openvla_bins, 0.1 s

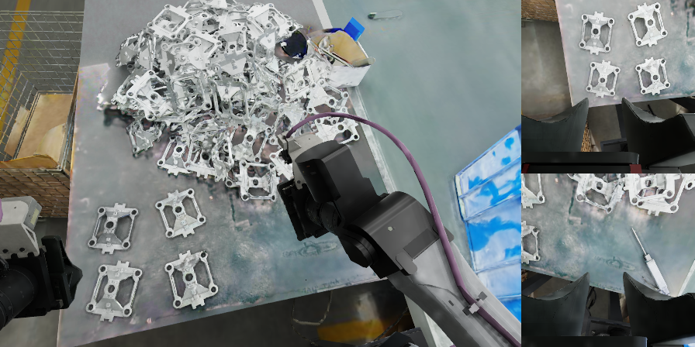R 81 71 583, -26 -11 96, 89 -40 20, 45. L -312 157 496, -6 -21 98, 100 -8 4, 46. Camera 763, 0 -44 -90

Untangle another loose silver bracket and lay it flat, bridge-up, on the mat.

130 127 127 129 128 128 134 128 128 128 128 128 128 135
